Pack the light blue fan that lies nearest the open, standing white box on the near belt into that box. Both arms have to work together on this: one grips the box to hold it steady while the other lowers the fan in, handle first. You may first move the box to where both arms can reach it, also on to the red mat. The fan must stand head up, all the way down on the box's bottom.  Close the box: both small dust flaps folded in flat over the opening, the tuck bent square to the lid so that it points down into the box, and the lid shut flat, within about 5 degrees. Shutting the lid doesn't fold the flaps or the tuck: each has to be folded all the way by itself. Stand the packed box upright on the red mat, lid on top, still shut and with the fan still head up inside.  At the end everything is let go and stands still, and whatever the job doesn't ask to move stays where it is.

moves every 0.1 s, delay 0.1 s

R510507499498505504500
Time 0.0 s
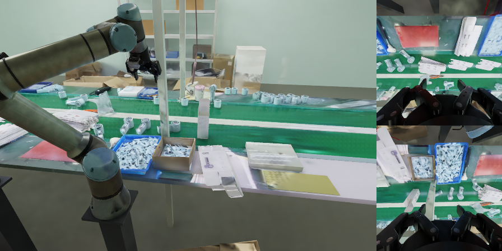C528 R457568486504589545401497515087 L278564514508587549401500516088

R536525496493517515500
R566547490488533527500
R581560481485542534500
R574557474486541533500
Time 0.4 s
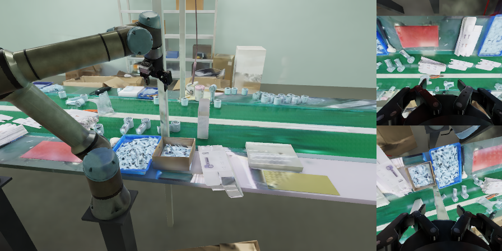C528 R472579483495593536412479541087 L278564514508587549401500516088

R551540477490529524500
R524518488496514512500
R506504498499504503500
hold
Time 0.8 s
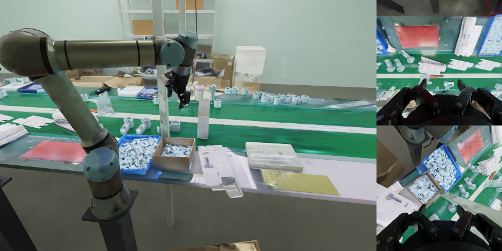C528 R489593476480593530438464570087 L278564514508587549401500516088

hold
hold
R501501503
R504503510498501503500
R508508521496503506500
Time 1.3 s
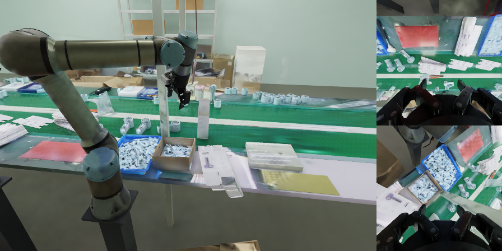C528 R489593477480593530439464570087 L278564514508587549401500516088

R511514533493506509500
R511521545491508511500
R510529555489509512500
R506539564487509513500
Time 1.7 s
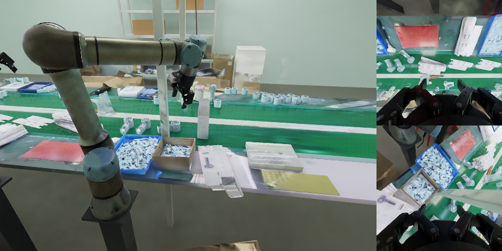C528 R493598490471593524448464578087 L278564514508587549401500516088

R500549570484509512500
R492558573482510511500
R484566573481510510500
R477571570481509508500
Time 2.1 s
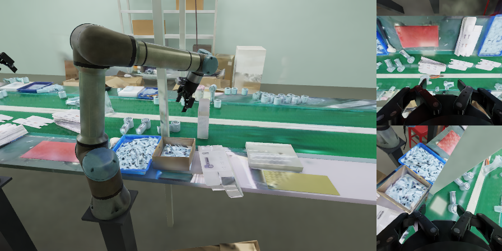C528 R492617516459591509464474589087 L278564514508587549401500516088

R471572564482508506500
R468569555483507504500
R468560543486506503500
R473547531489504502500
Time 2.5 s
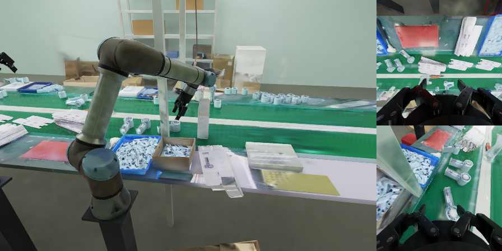C528 R482642538452588494474493596087 L278564514508587549401500516088

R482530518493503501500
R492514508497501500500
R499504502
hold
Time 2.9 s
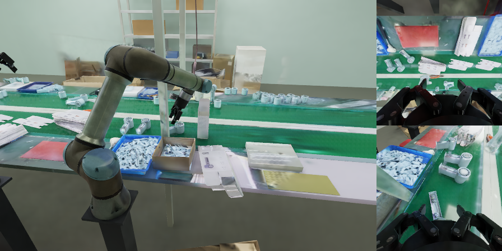C528 R476652545451586488478500597087 L278564514508587549401500516088

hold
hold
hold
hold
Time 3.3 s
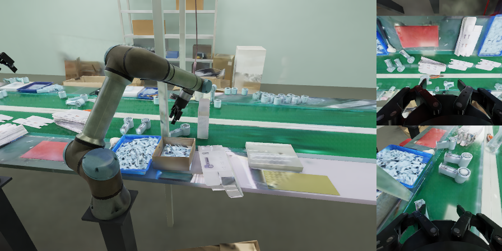C528 R476652545451586488477500597087 L278564514508587549401500516088

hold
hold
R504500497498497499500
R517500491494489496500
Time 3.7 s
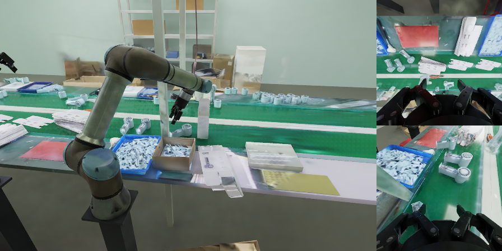C528 R476652545451586488477501597087 L278564514508587549401500516088

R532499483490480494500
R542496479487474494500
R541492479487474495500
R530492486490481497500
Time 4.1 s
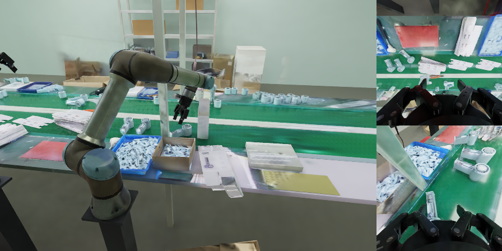C528 R488651539463586466454515588087 L278564514508587549401500516088

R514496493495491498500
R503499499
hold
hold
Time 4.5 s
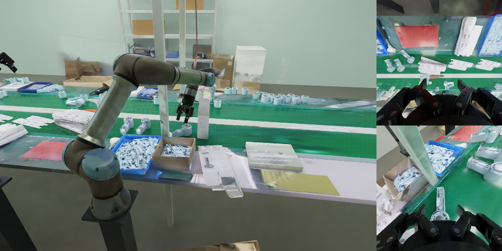C528 R493650536469584456444522580087 L278564514508587549401500516088

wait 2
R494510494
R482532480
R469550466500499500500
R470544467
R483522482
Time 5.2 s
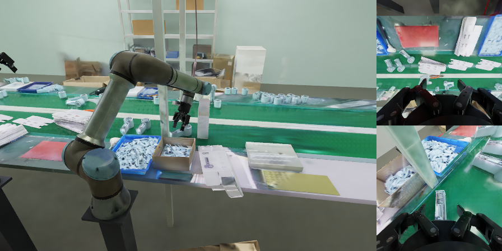C528 R486662528470584456444522580087 L278564514508587549401500516088

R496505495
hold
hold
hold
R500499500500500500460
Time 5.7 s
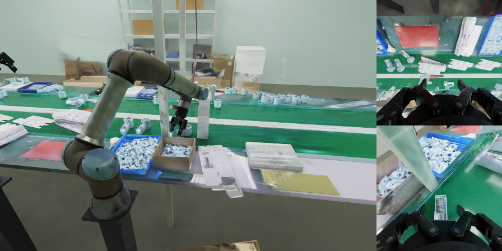C528 R484666525470584456444522580087 L278564514508587549401500516088

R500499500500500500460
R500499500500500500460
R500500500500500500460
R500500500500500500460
